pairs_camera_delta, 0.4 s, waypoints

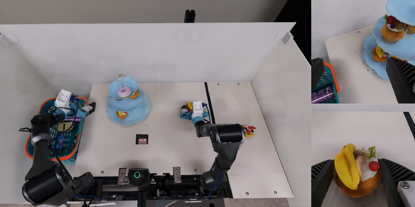R 215 21 1045, -8 -48 88, 100 -6 5, 62. L -356 -10 855, 32 -38 87, 92 33 -19, 92. Camera 935, 1 -52 -85

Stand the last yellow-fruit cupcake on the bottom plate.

R: position x=-18 y=-12 z=-30 rotation rx=+0.1 ry=-1.4 rz=-2.4 grip=-27 | L: position x=+0 y=+0 z=+0 rotation rx=+0.0 ry=+0.0 rz=+0.1 grip=+1
